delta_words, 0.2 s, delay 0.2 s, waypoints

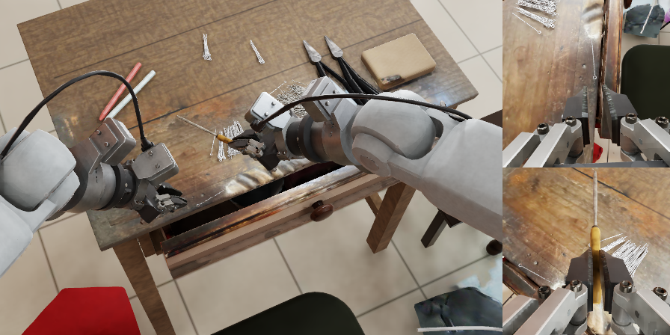R -25 867 506, -62 70 36, 49 0 87, 9. L -108 887 420, 43 86 28, 54 0 -84, 12. Camera 937, 0 88 47, 100 0 0

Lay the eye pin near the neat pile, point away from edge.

R up 1 away 1 tipaway 0 close 9 L right 19 down 14 away 13 tipaway 0 close 1
